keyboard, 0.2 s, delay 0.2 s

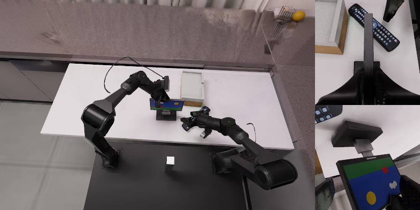R 159 809 372, -68 57 46, -72 -39 -57, 79. L 51 757 451, 63 77 -4, -4 -1 -100, 12. Camera 947, 0 88 48, 100 0 0

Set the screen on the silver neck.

L> d1 f5 x12
